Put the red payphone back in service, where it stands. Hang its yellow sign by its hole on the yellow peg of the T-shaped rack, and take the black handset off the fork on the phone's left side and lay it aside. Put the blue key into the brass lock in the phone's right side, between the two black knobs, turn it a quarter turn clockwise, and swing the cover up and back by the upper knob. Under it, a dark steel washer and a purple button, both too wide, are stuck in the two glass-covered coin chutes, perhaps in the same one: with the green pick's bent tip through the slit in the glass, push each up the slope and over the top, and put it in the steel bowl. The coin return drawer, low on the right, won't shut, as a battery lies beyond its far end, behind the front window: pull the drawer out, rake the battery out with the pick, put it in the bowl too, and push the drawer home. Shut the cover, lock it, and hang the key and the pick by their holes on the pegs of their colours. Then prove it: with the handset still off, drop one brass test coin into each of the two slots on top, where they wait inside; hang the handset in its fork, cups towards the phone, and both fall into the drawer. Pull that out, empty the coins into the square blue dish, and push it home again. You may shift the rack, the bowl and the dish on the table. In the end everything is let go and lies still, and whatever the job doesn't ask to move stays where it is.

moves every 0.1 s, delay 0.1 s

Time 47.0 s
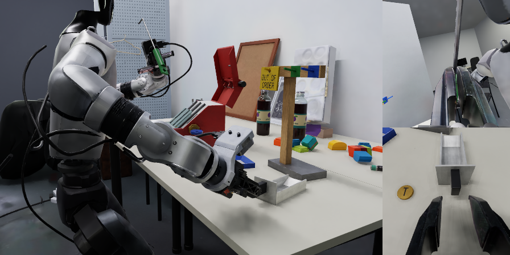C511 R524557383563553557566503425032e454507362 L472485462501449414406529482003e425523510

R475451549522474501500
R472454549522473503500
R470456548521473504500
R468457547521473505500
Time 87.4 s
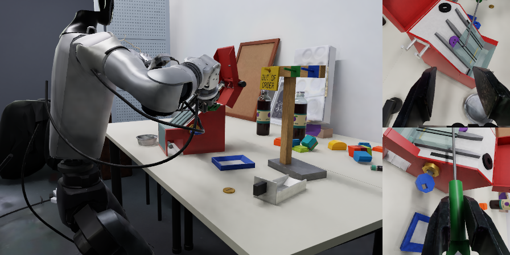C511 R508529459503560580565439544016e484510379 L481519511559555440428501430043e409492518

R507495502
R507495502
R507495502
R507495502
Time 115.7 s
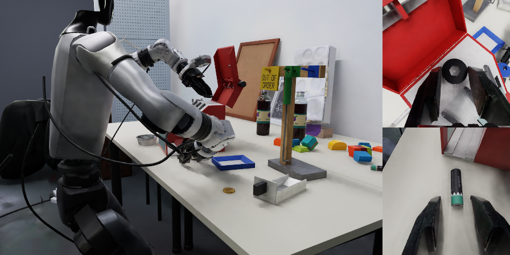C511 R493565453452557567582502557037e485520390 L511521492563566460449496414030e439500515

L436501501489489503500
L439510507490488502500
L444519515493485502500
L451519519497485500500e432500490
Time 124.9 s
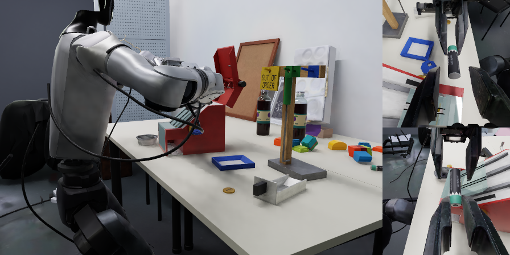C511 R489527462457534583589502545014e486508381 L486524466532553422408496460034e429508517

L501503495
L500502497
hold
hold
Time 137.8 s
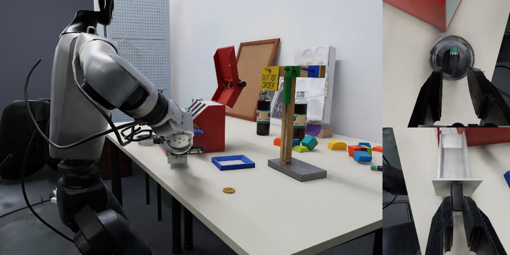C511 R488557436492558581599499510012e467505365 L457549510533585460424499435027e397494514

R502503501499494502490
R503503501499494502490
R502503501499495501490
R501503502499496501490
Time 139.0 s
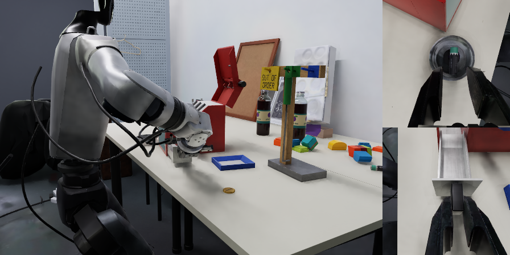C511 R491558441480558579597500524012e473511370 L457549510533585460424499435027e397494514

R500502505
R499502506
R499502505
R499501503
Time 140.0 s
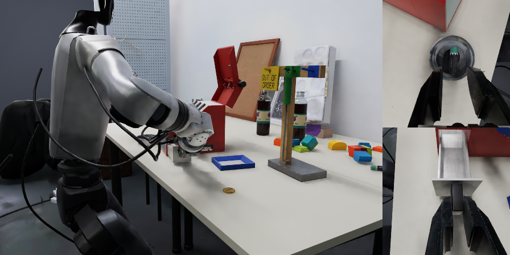C511 R491559445478558578596501527012e474513373 L457549510533585460424499435027e397494514

R490501529
R492502520
R494502516
R494501515
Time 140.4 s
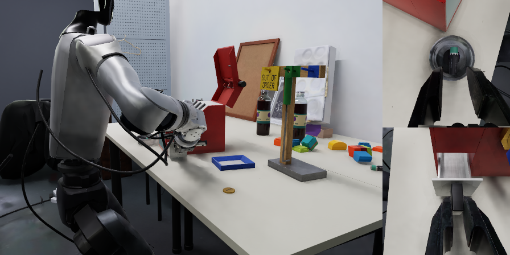C511 R488559456478558579596501526012e478518379 L457549510533585460424499435027e397494514

R494500515
R495500513
R496500510
R496500509
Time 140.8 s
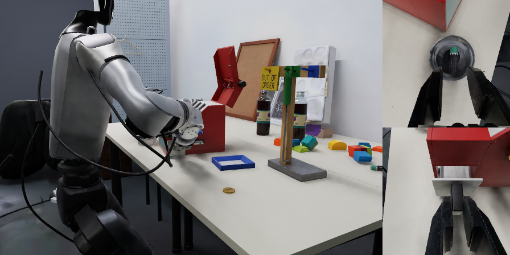C511 R487559461478558578596501526012e479520382 L457549510533585460424499435027e397494514

R496500508
R496500508
R496500508
R497500507
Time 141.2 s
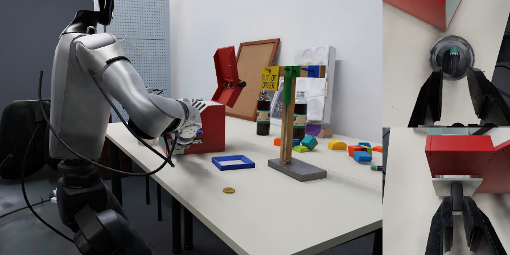C511 R486559464478558578597501526012e480521384 L457549510533585460424499435027e397494514

R497500504
R498500502
R498500502
R498500502
R498500502
R498500502
R498500502
R498500502
R498500502501499500525
R498500502501499500525
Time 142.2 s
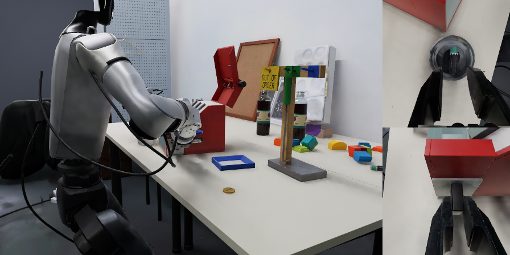C511 R485559465478558578596501526015e480522385 L457549510533585460424499435027e397494514

R499500502500500500518
hold
hold
hold
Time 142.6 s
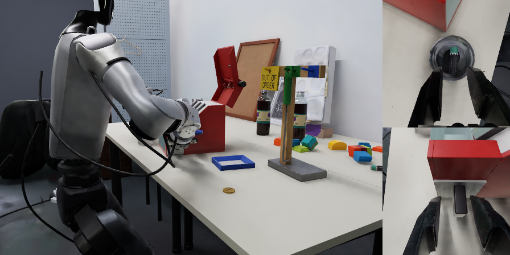C511 R485559465477558578596501527035e480522385 L457549510533585460424499435027e397494514

hold
R504488486
R508476472501500499500
R509456475504500488500
R506441488509500478500
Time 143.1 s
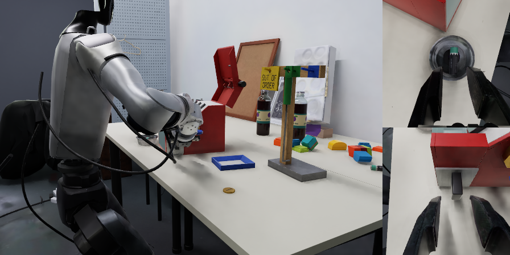C511 R487555459479560577596499527035e480517380 L457549510533585460424499435027e397494514

R513442501511500469500
R523450506511501466500
R536459511511502463500
R543463512511503461500
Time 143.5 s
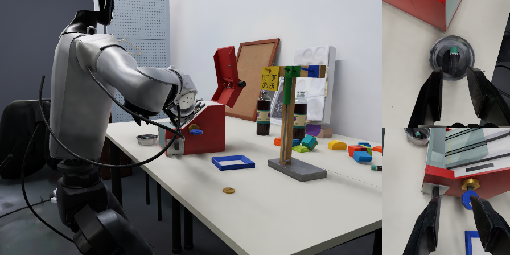C511 R492537458499555584589463525035e479509374 L457549510533585460424499435027e397494514

R547468513510503461500
R549472513509503461500
R551477514509503462500
R553479513509503462500
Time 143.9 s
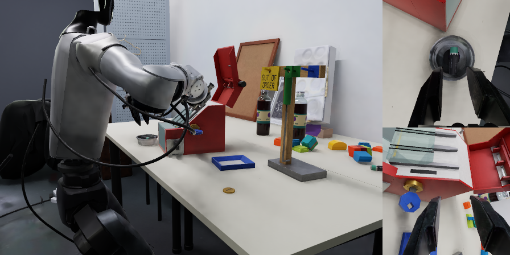C511 R508525464523537590562423515035e482508377 L457549510533585460424499435027e397494514

R553481513508503462500
R552481513508503462500
R546485510507503467500
R540488508505502471500
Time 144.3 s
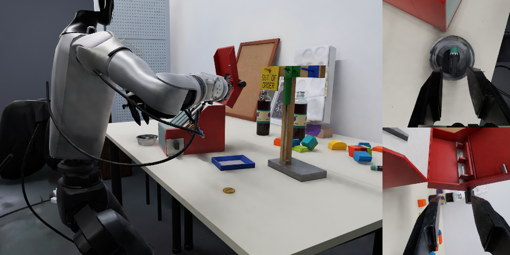C511 R523518469536515592527404505035e486511383 L457549510533585460424499435027e397494514

R525494503502502483500
R513498499500501492500
R505499497
R504497498
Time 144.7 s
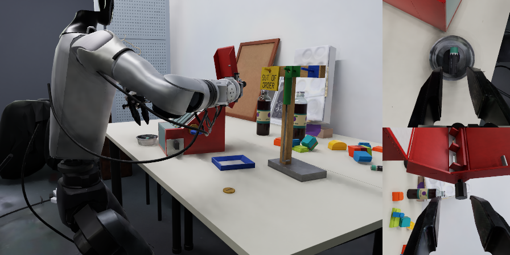C511 R532516472539502592504400501035e489512388 L457549510533585460424499435027e397494514

R504496498
R504496498
R503496498
R503496498
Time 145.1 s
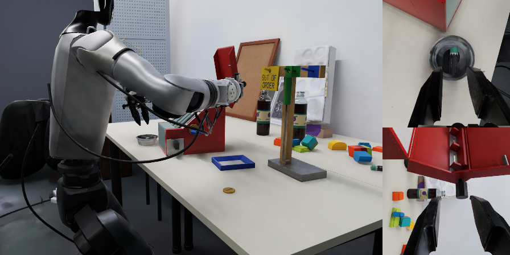C511 R533516472539502592503400501035e489512388 L457549510533585460424499435027e397494514

R502497499
R501498499
hold
hold
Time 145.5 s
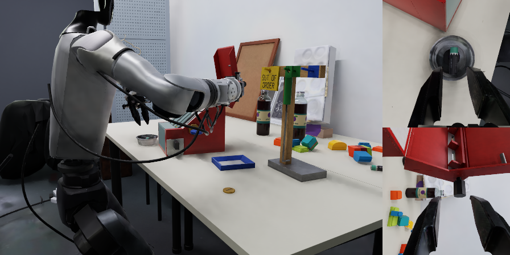C511 R533515471539502592503400501035e489512388 L457549510533585460424499435027e397494514

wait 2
R503498506500501500500
R506496510
R508497512500502501500
R506501509
R503503507
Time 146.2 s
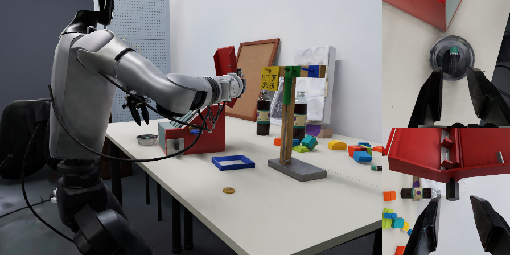C511 R535512474541500591502400499035e490512391 L457549510533585460424499435027e397494514

R503503507
R503503508
R503503509
R502504509
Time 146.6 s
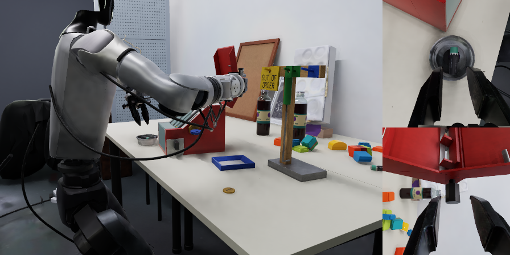C511 R537512476542501591503400499035e491512393 L457549510533585460424499435027e397494514

R500504507
R499504504
R498503503
R498502503
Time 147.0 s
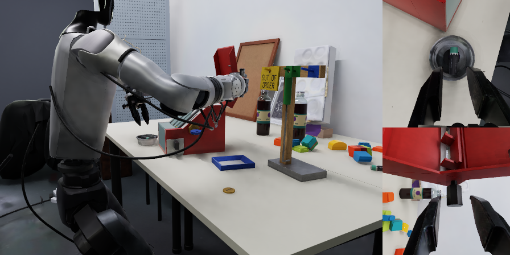C511 R538513477542501591503400500035e492512395 L457549510533585460424499435027e397494514

R498502503
R498502503
R498502502
hold
hold
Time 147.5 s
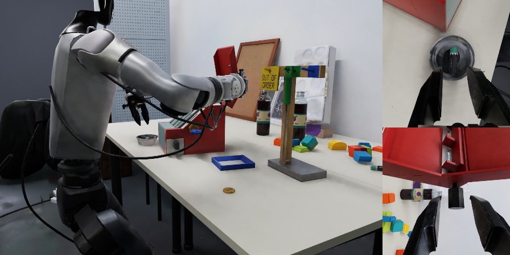C511 R537513478541502591503400500035e492512395 L457549510533585460424499435027e397494514

hold
hold
R500500500500500500478
R500500500500501500478
R500500500500501500488
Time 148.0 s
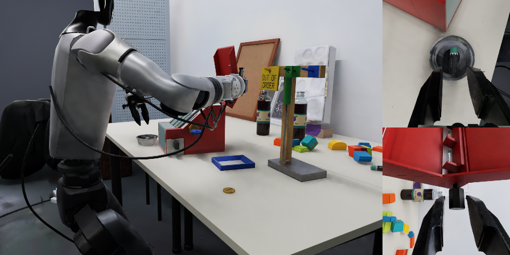C511 R537513478541502591503400500022e492512395 L457549510533585460424499435027e397494514

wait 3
R500500500500500500506
hold
R497498499
R493496498
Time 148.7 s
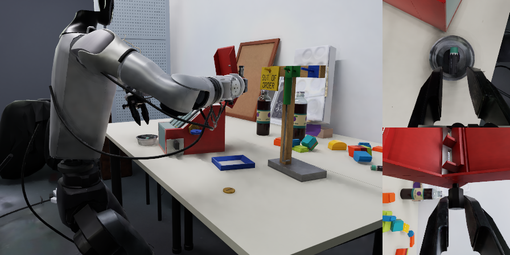C511 R537513478542502591503400501018e492512395 L457549510533585460424499435027e397494514

R486493496
R481491494
R477493494
R477495493
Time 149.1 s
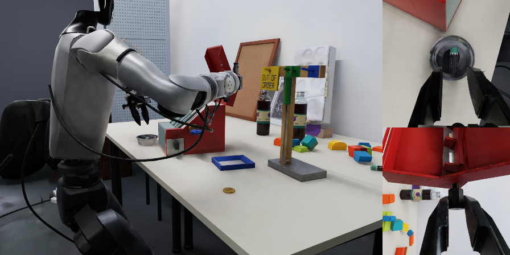C511 R533511477542501591503400500018e490513392 L457549510533585460424499435027e397494514

R476498493
R476501493
R476504493
R477506493
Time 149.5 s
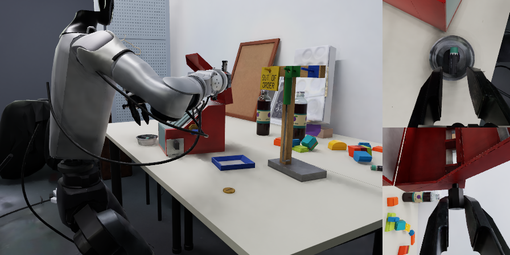C511 R524510475542501591503400500018e488514388 L457549510533585460424499435027e397494514

R478510494
R479512494
R480515494
R480517494
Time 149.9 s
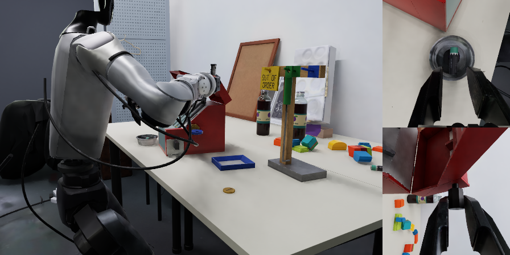C511 R517512473542501591503400499018e484516385 L457549510533585460424499435027e397494514

R483520495
R485521496499501499500
R490515498
R492515498
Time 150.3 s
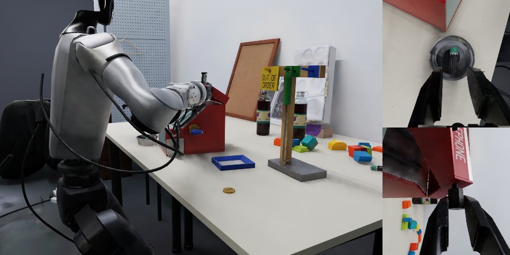C511 R512517471542500591502400499018e481518383 L457549510533585460424499435027e397494514

R493516498
R493517498
R495514499
R496513499
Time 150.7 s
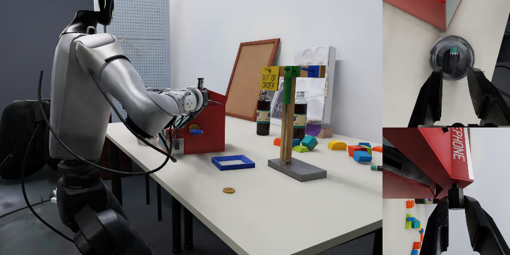C511 R509521471543499590501400499018e479520382 L457549510533585460424499435027e397494514

R496514499
R497513499
R497512499
R497513500
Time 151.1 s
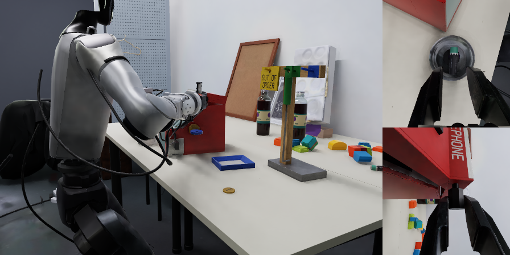C511 R508523470543499590501400499018e478521382 L457549510533585460424499435027e397494514

R498512500
R498509500
R498506500
R499504500
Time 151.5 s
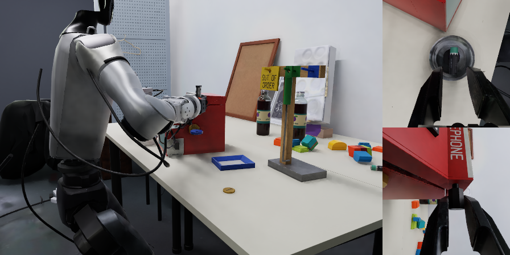C511 R508525470543500590502400499018e478522382 L457549510533585460424499435027e397494514

R499504500
R499504500
R499504500
R499503500
R499503500
R499503500499500501529
R499503500499500501529
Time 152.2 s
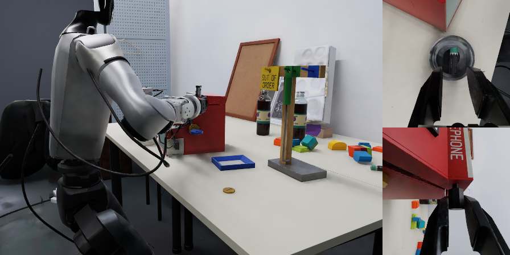C511 R508525470543500590502400499023e478522382 L457549510533585460424499435027e397494514

R499503500499500501517
R499503500
R499502500
R499502500
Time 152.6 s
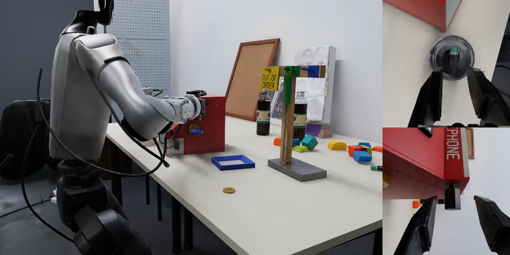C511 R508526470543501590502400500045e477521381 L457549510533585460424499435027e397494514

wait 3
R493500482
R485499464
R488497471496501514500
R494494489493501527500
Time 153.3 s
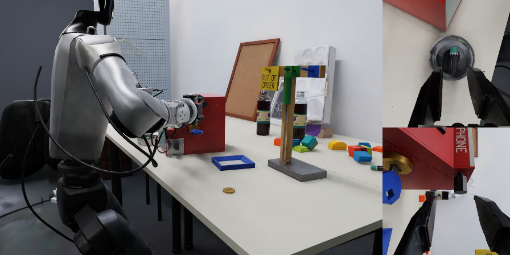C511 R505529462544506590506400504045e474518376 L457549510533585460424499435027e397494514

R498499499490502536500
R499506497488502538500
R499510497487503539500
R499512496486503540500
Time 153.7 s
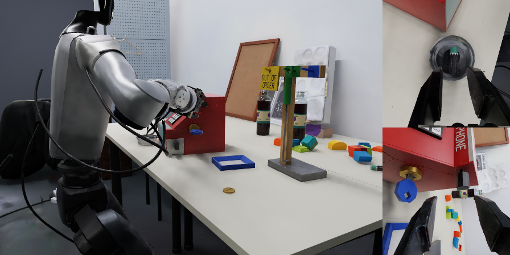C511 R504529461538534586545412515045e476514375 L457549510533585460424499435027e397494514

R499514496486503540500
R499516494486504540500
R501518494486504539500
R501517494486504538500
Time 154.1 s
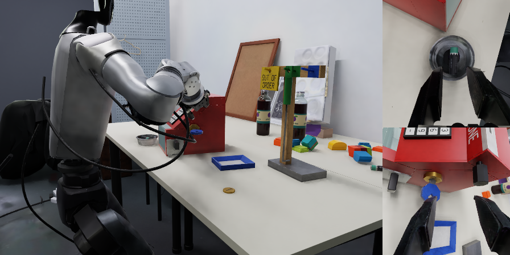C511 R503532461520558579577441524045e482514380 L457549510533585460424499435027e397494514

R501516494488504534500
R501514494489504531500
R501513495491503527500
R501511497492503523500
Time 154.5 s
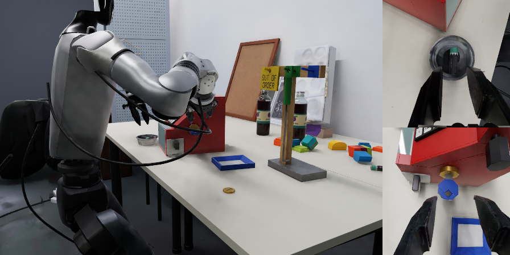C511 R502538459491573568595485528045e488512387 L457549510533585460424499435027e397494514

R501507498495502514500
R502502498498502507500
R502499499
R503497500
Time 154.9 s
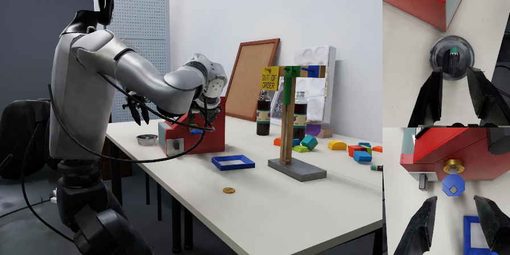C511 R502541458481574564597502526045e490512390 L457549510533585460424499435027e397494514

R503497500
R503497500
R503497501
R502498501
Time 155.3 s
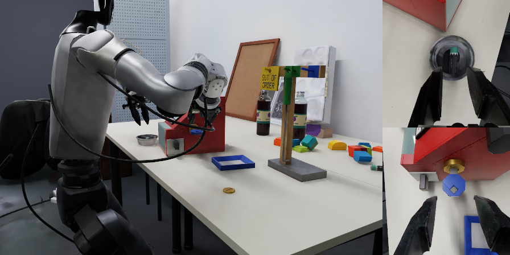C511 R502541458481574564597503526045e490512390 L457549510533585460424499435027e397494514

R502498500
hold
hold
hold
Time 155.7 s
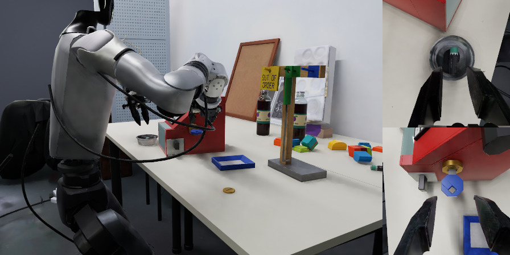C511 R503540458481574565597502525045e490512390 L457549510533585460424499435027e397495514

hold
R497509507499500499500 L499512521495491495510
R493518514 L497523543490483490510
R492522515 L495529551489480489506
R495520512 L491529546490482491500
R498514506 L491519526494490496500
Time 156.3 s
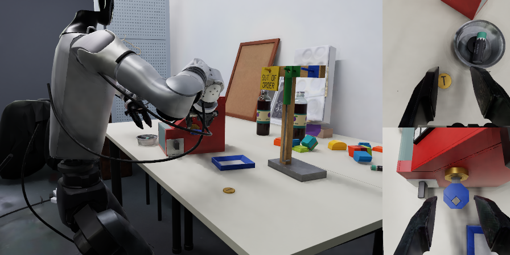C511 R500544463481574565597502526045e490514393 L457555523552575459438500421037e397504513

R499509502 L493510511498496499500
R499505500 L496503501
R498504500
R498503500 L499501499
